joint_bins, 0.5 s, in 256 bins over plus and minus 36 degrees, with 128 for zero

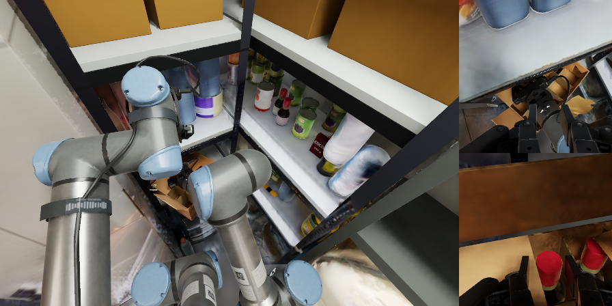R joints 120 -49 121 -221 -78 -8, 489 267 145, 62 60 -51, 69 -72 0, 38. L joints -76 -57 -106 -81 88 5, 372 172 531, 44 6 -90, 13 -99 0, 26. Camera -70 18 998, 64 -4 -77, -2 -100 3

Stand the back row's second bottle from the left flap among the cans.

130 128 120 142 125 127 0 128 128 128 128 128 128 77
